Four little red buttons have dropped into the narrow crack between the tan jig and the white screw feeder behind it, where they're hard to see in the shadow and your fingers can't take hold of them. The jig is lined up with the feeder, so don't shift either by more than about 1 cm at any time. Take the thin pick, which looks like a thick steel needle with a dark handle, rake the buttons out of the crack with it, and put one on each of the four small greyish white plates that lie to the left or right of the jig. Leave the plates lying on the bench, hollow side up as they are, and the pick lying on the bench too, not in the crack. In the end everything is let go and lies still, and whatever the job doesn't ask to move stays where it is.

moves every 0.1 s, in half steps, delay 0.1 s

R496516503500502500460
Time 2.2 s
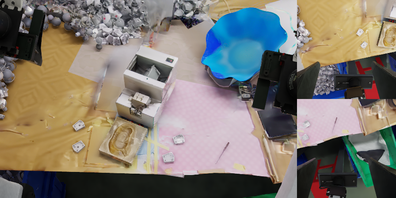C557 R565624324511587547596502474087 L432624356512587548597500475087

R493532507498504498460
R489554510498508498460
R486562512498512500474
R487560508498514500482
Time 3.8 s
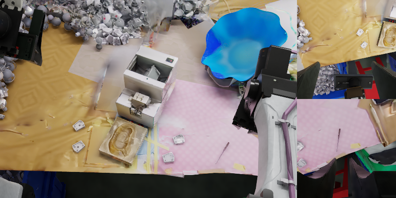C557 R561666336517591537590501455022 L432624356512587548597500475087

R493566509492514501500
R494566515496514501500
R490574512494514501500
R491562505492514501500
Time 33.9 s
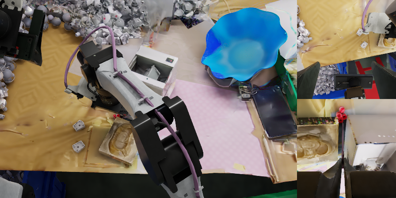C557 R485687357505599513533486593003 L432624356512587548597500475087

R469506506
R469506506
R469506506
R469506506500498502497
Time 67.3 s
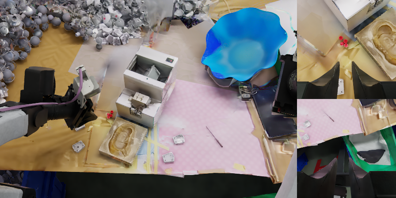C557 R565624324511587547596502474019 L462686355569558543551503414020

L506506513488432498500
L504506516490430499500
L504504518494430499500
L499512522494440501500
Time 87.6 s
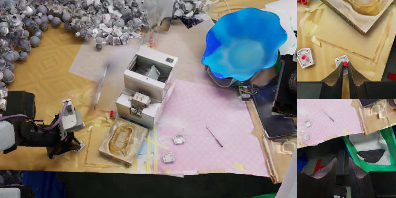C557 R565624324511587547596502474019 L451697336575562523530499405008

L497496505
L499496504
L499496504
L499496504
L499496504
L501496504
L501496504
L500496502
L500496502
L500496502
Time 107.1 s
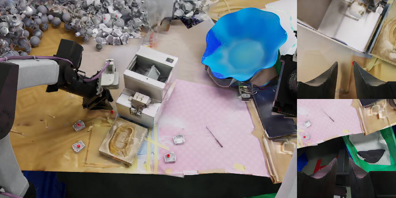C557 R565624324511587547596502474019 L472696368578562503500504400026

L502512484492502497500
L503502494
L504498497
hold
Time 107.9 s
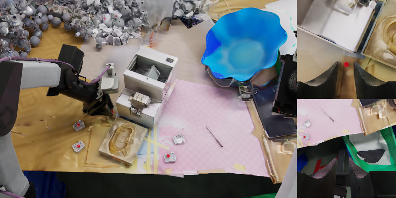C557 R565624324511587547596502474019 L472698365579561500500499400026

L498498502502500500479
L498498502502500500479
L502468516510500499491
L506438529518500497500
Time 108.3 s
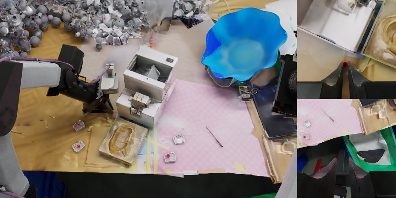C557 R565624324511587547596502474019 L472698365579561499500499400007

L504424526518498497500
L503414520516498498500
L505418489512494498500
L507430463506488499500
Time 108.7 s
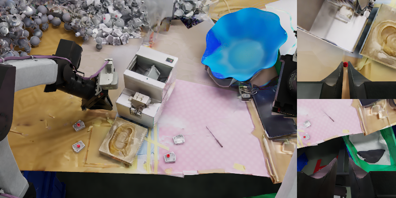C557 R565624324511587547596502474019 L472692365579561500500501400007

L507444449500486500500
L520462441498480502500
L534472443498474502500
L536478440494470503500
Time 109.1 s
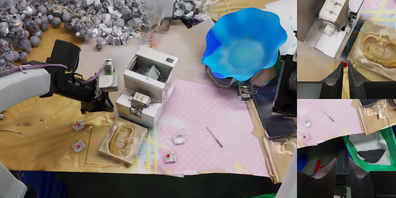C557 R565624324511587547596502474019 L476683357580559506504504400007

L544484451490466503500
L553494460490462503500
L561502463488460504500
L531504477489464506500
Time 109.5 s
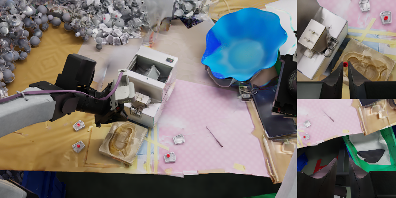C557 R565624324511587547596502474019 L487681348580558512511505401007

L530508486489462506500
L543512490495462505500
L560516479495462505500
L533520489493466507500
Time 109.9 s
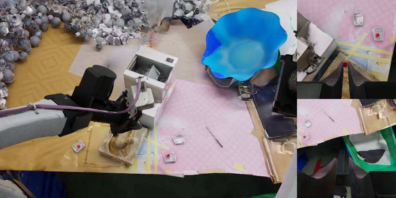C557 R565624324511587547596502474019 L497681343578559518521502402007

L533520507493462507500
L549510521500462502500
L572500524504462497500
L561484532505466495500
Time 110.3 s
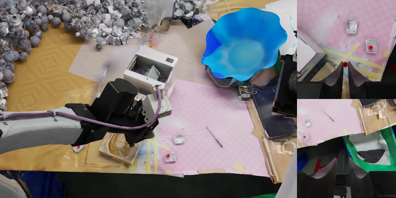C557 R565624324511587547596502474019 L505687339574563524531499405008

L564480537505464493500
L574484536507464493500
L583488533507464493500
L561486530505468495500
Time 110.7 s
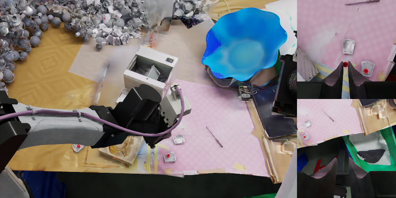C557 R565624324511587547596502474019 L517688340571563531540499408008

L545494532505470493500
L537498531507474493500
L534506526505476495500
L523498521505482495500
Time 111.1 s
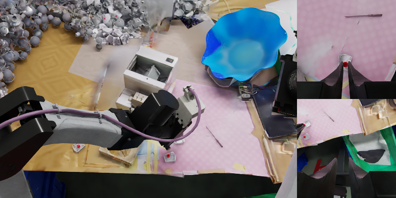C557 R565624324511587547596502474019 L524691342568563537548499412008

L513492520507484495500
L507490519507486493500
L504496514505488495500
L497506510504490499500
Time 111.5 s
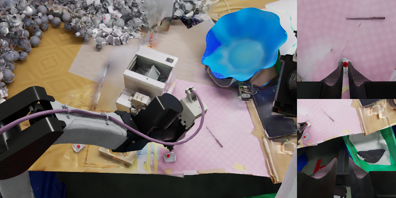C557 R565624324511587547596502474019 L525693343568562539550500414008

L493510507502490502500
L491514505502490502500
L489516506502490502500
L489514506502490502500
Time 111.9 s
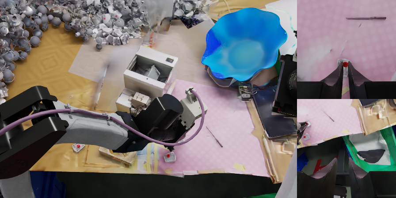C557 R565624324511587547596502474019 L526694343568563539551499414008

L491510505502490502500
L493504507502490500500
L493502507504490499500
L493502507504490499500
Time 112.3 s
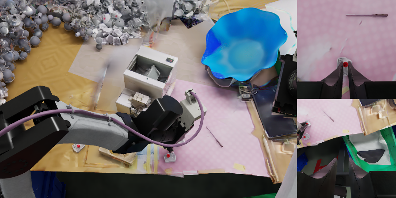C557 R565624324511587547596502474019 L525695342567563539551499414008

L493502507504490501500
L493502505502492502500
L497500505502494500500
hold
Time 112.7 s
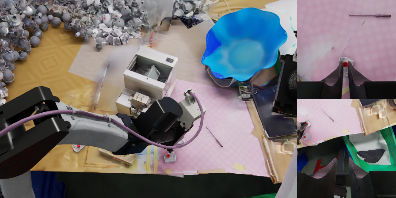C557 R565624324511587547596502474019 L524695343566563542553501415008

hold
hold
hold
L500500498500502500513
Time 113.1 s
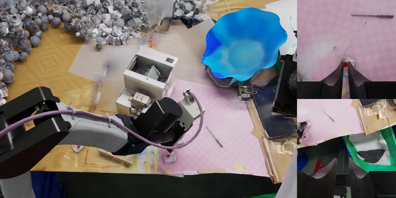C557 R565624324511587547596502474019 L524696343565563543555501416008

L500500498500502500513
L500498500500502500509
hold
hold
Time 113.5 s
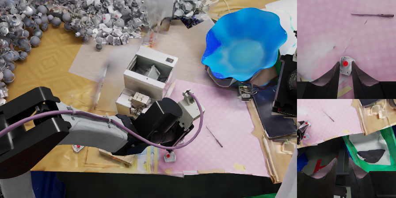C557 R565624324511587547596502474019 L524696343565563543555501416020

hold
L513462506503500492500
L524426513508500485500
L522414513508500487500
L518404512507500489500
L499404494505500491500
L478410475501500496500
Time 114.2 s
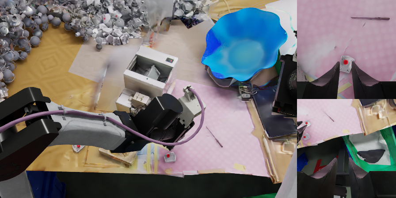C557 R565624324511587547596502474019 L523691343565563543555501416020

L483426476
L473424463503500494500
L457428450
L443416437
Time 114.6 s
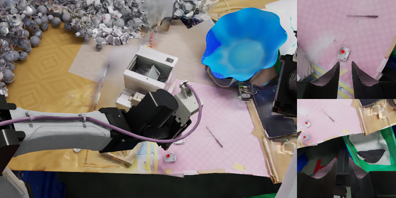C557 R565624324511587547596502474019 L519680337565564541553501415020

L447404441503496492500
L462430459503494494500
L477460477501492496500
L482486488500492500500
